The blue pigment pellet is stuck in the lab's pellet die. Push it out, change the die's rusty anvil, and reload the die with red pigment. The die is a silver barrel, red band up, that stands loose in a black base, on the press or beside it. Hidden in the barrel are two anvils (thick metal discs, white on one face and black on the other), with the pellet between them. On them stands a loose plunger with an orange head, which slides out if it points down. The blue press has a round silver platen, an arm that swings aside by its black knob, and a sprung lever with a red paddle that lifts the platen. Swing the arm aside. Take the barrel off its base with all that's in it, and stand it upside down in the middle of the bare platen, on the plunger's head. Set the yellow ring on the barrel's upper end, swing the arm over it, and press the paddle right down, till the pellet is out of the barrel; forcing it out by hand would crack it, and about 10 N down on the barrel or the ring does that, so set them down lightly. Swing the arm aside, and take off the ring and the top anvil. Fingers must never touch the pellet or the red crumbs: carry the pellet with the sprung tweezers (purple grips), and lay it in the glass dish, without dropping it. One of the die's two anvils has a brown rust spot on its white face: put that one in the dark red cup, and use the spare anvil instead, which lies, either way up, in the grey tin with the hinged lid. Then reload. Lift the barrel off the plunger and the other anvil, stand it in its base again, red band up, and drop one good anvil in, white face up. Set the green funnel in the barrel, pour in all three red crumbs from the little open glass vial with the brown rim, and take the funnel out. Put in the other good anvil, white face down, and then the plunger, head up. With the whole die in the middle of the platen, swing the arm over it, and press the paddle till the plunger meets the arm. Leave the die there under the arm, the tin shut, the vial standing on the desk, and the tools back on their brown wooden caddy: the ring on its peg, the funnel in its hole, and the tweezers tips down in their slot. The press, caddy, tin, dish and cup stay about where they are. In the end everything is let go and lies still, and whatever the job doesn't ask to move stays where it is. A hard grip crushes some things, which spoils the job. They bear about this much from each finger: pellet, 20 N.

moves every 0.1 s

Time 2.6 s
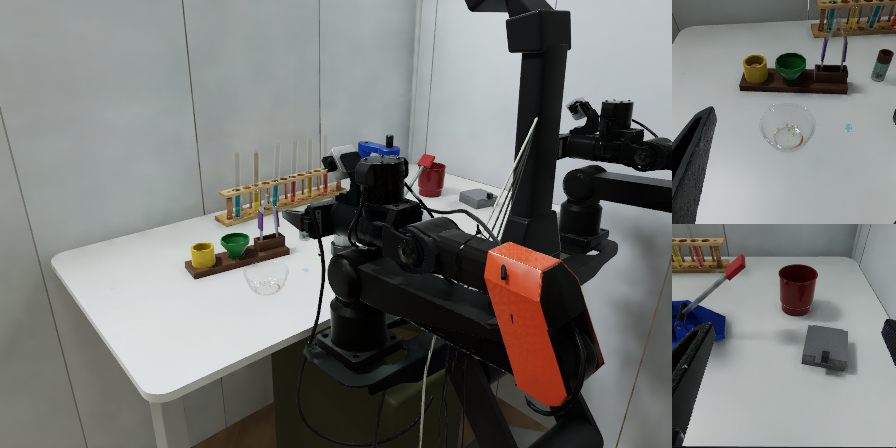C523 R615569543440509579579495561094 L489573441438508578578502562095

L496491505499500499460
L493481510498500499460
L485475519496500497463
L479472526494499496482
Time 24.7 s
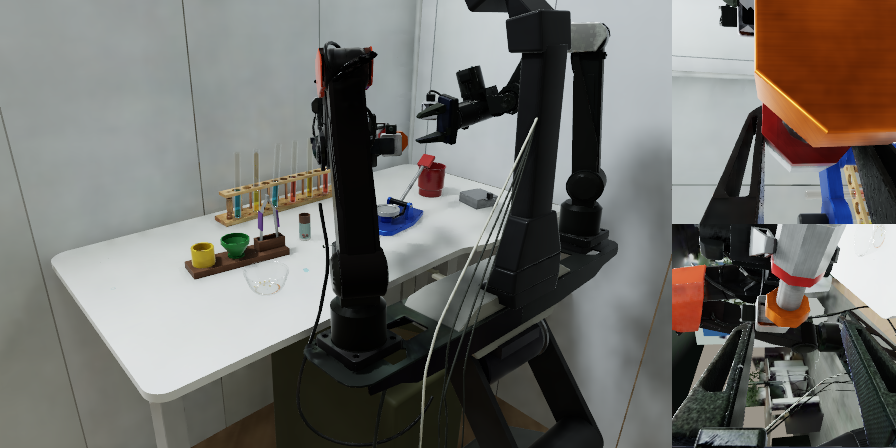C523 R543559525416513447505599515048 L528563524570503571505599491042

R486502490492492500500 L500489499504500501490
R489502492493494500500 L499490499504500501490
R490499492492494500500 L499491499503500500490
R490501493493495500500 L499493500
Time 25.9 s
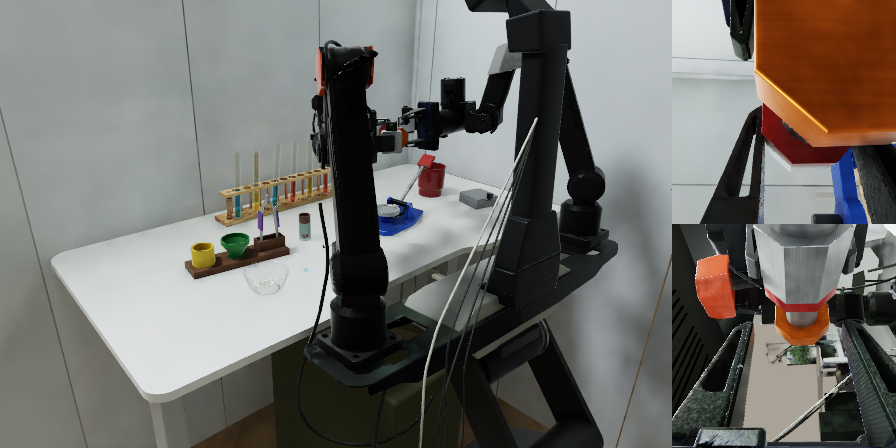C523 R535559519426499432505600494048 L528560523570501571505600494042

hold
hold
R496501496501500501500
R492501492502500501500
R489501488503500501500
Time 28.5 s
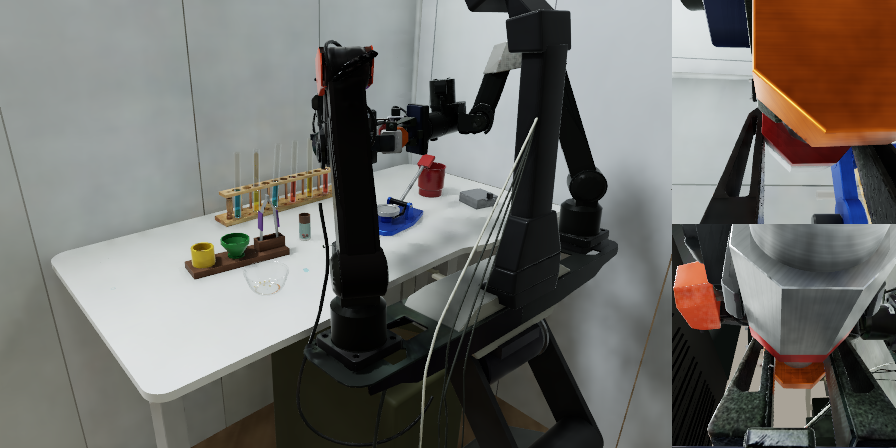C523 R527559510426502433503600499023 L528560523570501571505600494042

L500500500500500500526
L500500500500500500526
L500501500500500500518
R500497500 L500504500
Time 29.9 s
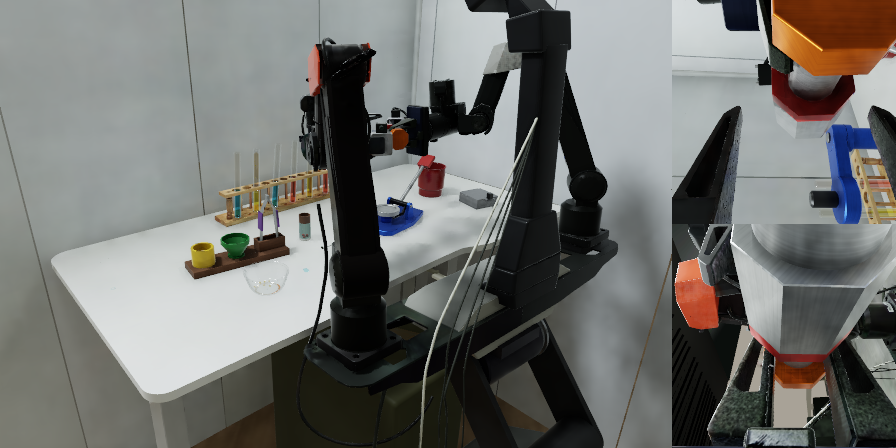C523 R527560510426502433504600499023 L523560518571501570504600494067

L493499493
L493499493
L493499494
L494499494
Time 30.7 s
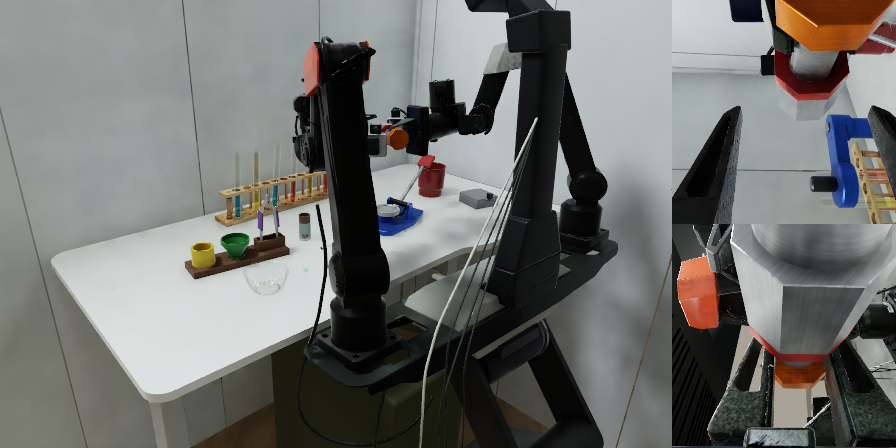C523 R527560510426502433504600499023 L520560516571501571504600495067

hold
R500498500 L491504498496497498500
R501497500500500501490 L484508496492495497500
R500502504504503500490 L474513494488492496500
R500509508508506499490 L467514492485490494500
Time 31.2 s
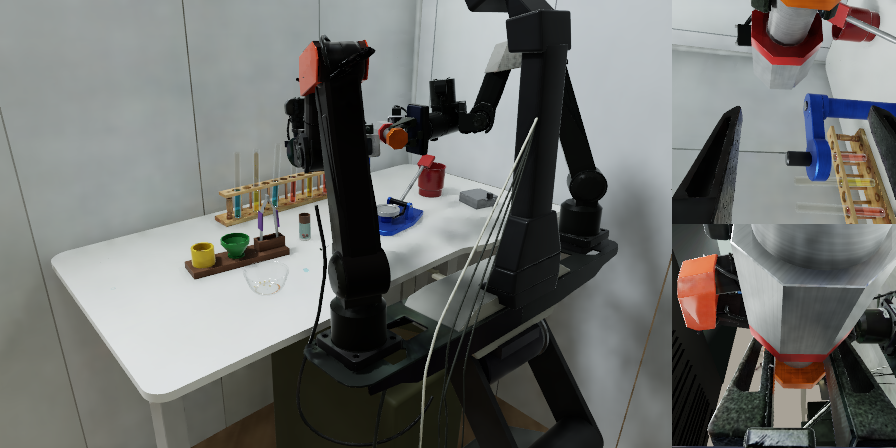C523 R527560511424505435503600503023 L513564514566507575510598482067

R500507506505504499490 L477508494490493496500
R501510508507505498490 L476507494492493497500
R501517511513508497490 L471511493488491496500
R502512508508506497490 L476509495491493497500
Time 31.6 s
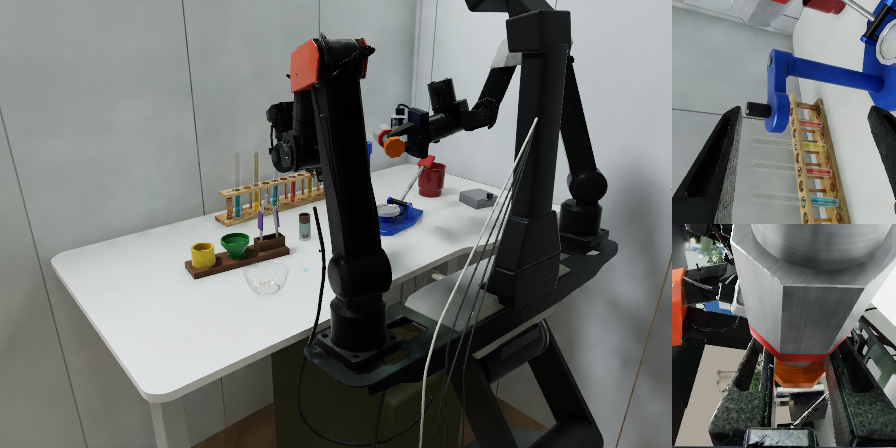C523 R527565514419514443506599516023 L504569511559515579519593468067

R502511507508505497490 L475507495492493497500
R501517510513508497490 L470511493489491496500
R502512506508506497490 L476508495492492497500
R502511505508505497490 L475508495491492497500
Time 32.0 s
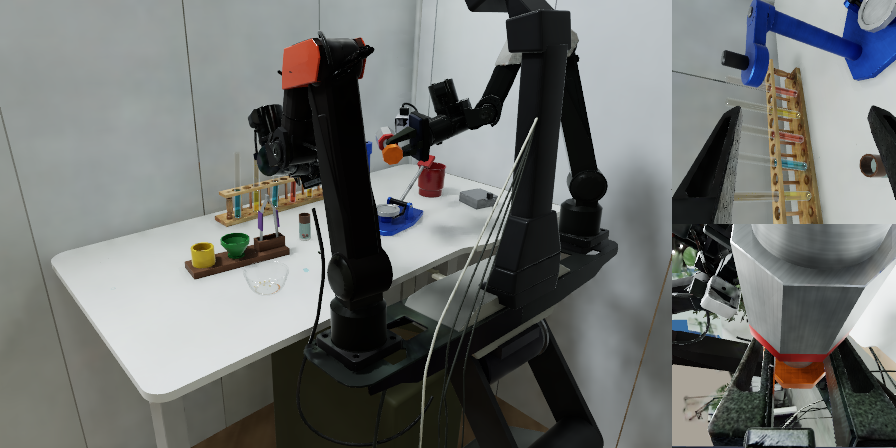C523 R527569518414524455511595529023 L495573509552523582527587458067

R501515509512507496490 L471514494488491495500
R502512507509505497490 L475510495491493497500
R502512507509506497490 L474511494490492497500
R502516510513508496490 L469514492487490495500
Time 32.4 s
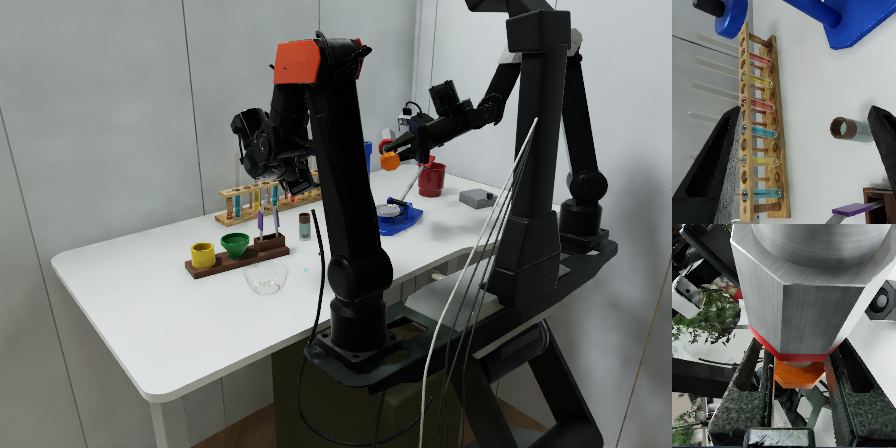C523 R527574523411534469519589542023 L486578506546533583537578449067

R502512506508505496490 L475510495491492496500
R502512506508505496490 L474511494491492496500
R501514511513508496490 L470516491487491495500
R502511507509505497490 L476512494490493497500
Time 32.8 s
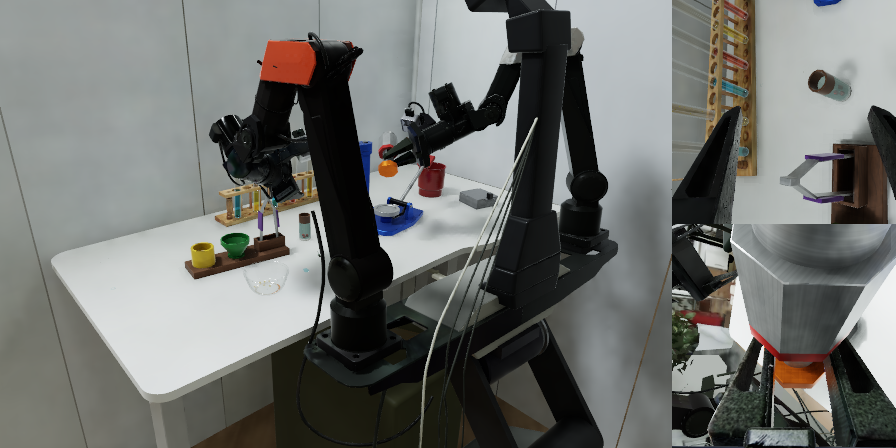C523 R527579527410541483527580553023 L476583503539542582547567443067

R502512505508505496490 L475512494491493496500
R502515511512508495490 L470516491488491494500
R502513506509505496490 L475513493490492496500
R502515506509505495490 L474514492490492496500
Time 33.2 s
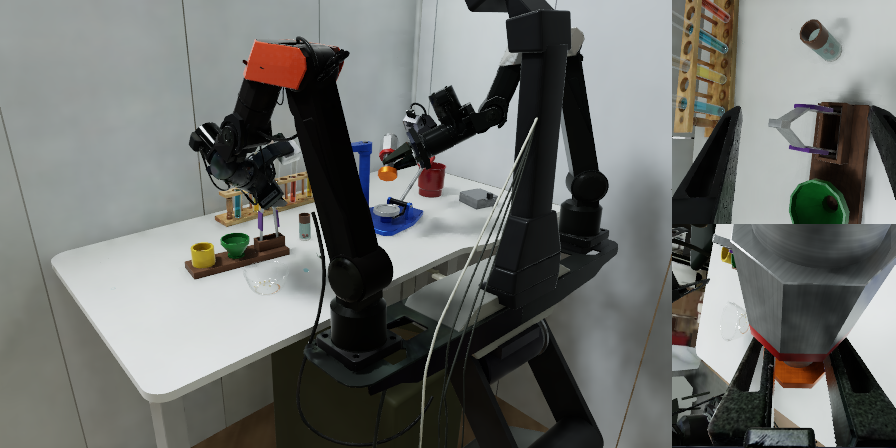C523 R527582531412547498536571561023 L468587500534551579557556439067

R501516510512507494490 L471516490488491494500
R501513507509505496490 L475513493491493496500
R501513506509504496490 L475515492490493495500
R501516511512507494490 L471517489487491494500
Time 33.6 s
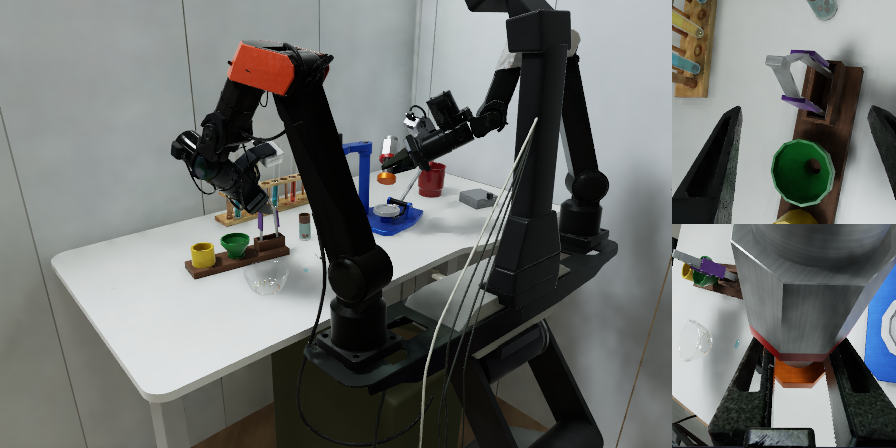C523 R527586535415551514546559567023 L458592497530560574567542439067

R501514507509505495490 L475513491490493496500
R500513506509505495490 L475514491490493495500
R500513510513507495490 L471517489488491493500
R500512507509505496490 L475514491491493495500
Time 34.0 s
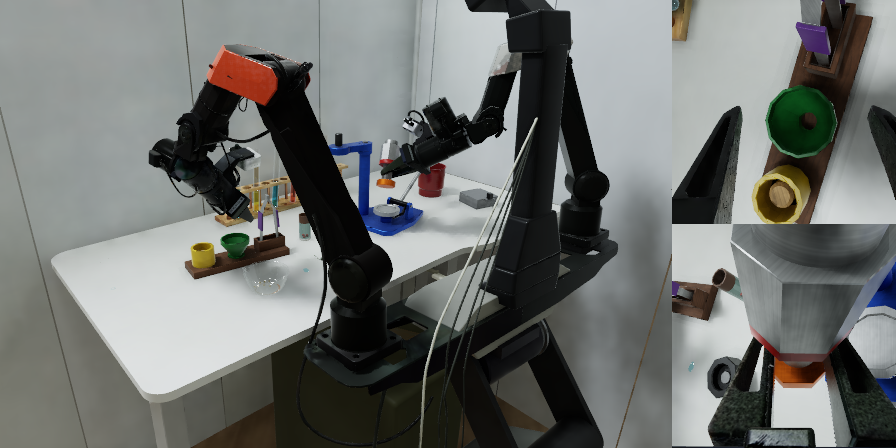C523 R528590539420552529555546570023 L450596493527567569574531440067

R500514506509504495490 L475517490490492495500
R502514510513507494490 L472519488487491493500
R501513506509505495490 L477514491491493495500
R500514505509504495490 L476516490491493494500
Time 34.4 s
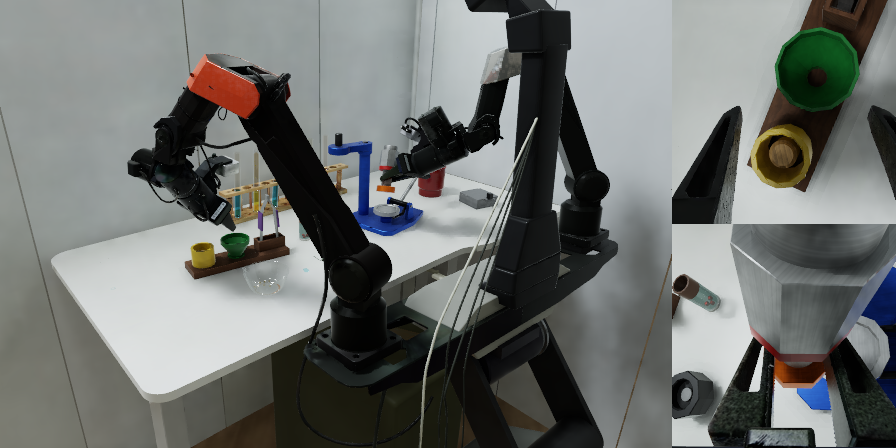C523 R528594543426551543563531571023 L440602489525575561582516446067

R500512509511506495490 L476517488489492493500
R500512507509505495490 L476515491490493495500
R500514505510505494490 L481515491492494495500
R500513506512506495490 L485513493493495496500
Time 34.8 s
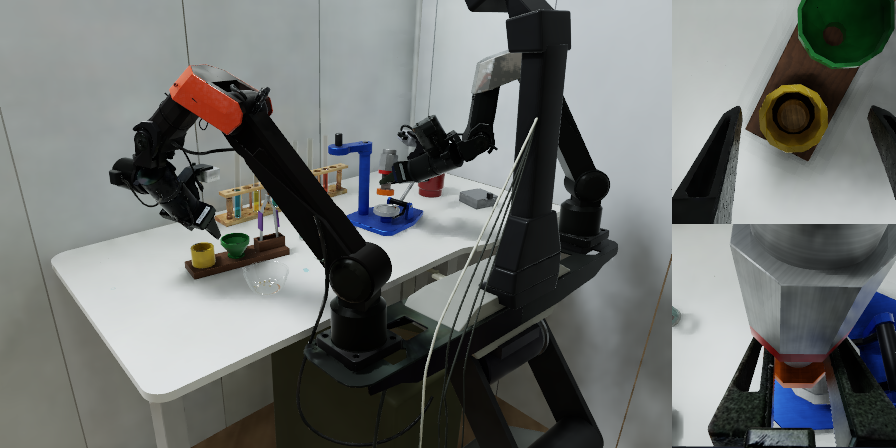C523 R528597546432549555570518569023 L433605486525580555587505451067

R500514504510504495490 L487511493494496496500
R501515503508503495490 L493507496497498498500
R501512503507503496490 L496504498
R501512502505503496490 L499502499
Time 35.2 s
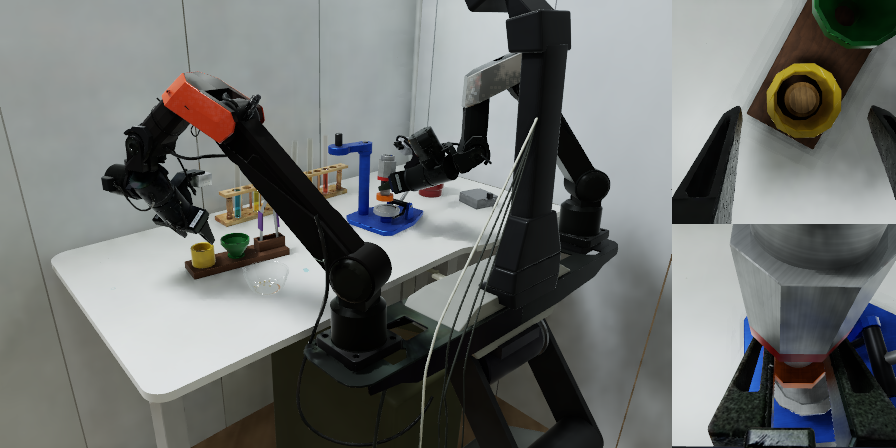C523 R528601548438544565574505567023 L430608485526581552589501454067

R501511502505503496490
R501510502504502497490
R501511501
R502510501
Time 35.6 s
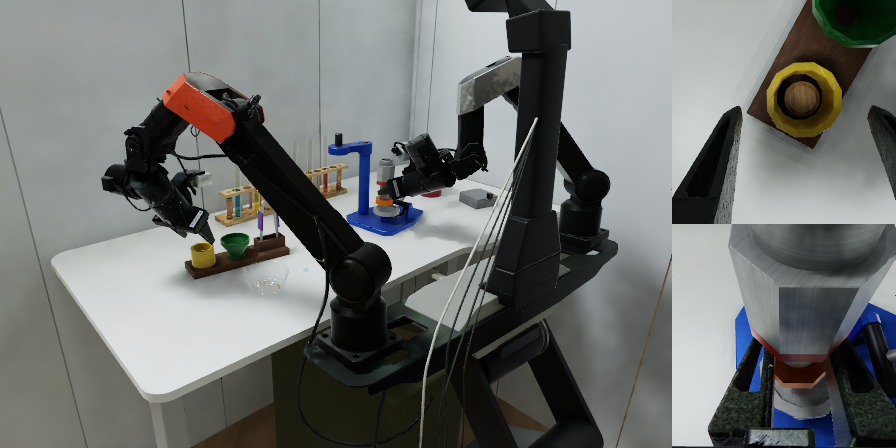C523 R528603548440542568576502565023 L430608484526582552589501454067

R503508501
R503506501
R503504501
R503504501
R503504501
R503504501
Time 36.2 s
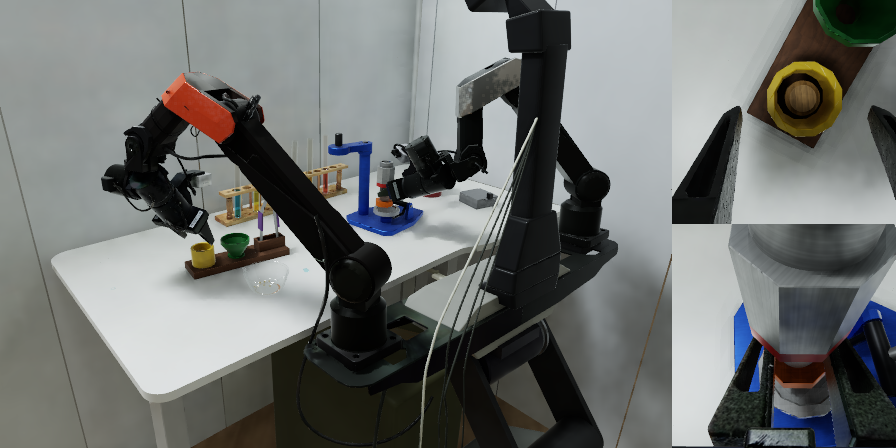C523 R528604548441543568576501565023 L430608484526582552589500455067

R502503501
R502502501
R501501501
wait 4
R501500500501501500490
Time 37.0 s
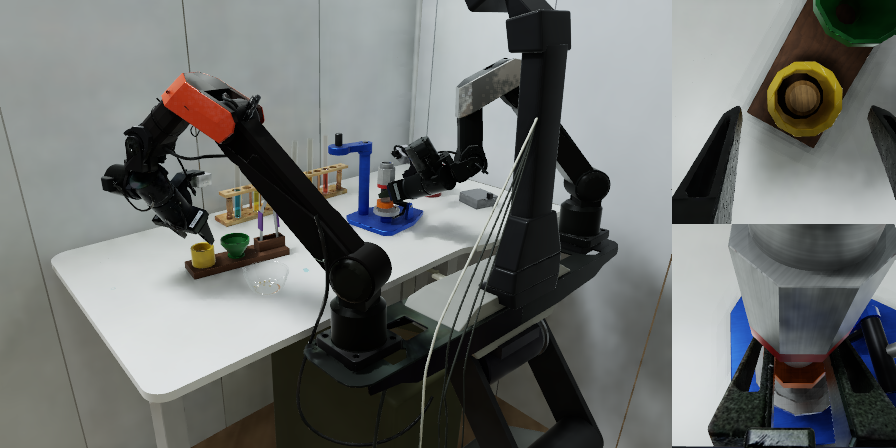C523 R529605548441543569576500565023 L430608484526582552589501455067

R501500499
R501501499
R502501498
R502503498
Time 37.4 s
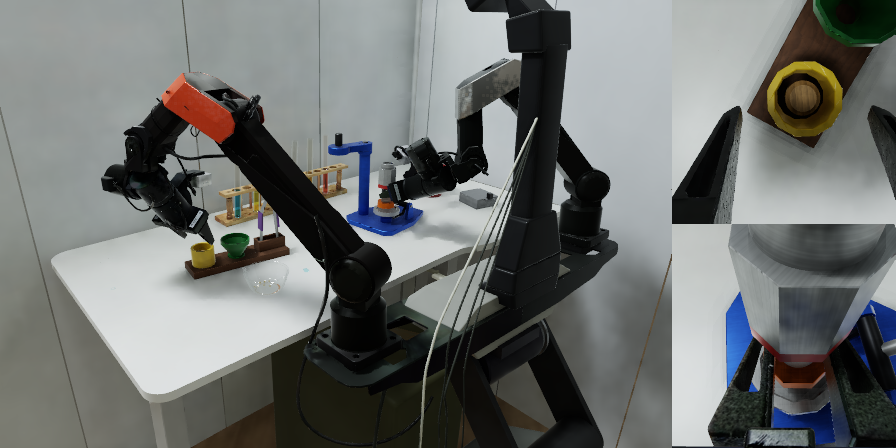C523 R529605548442543569577500564023 L430608484526582552589501455067

R501504498
R501505500
R502505501
R501504501
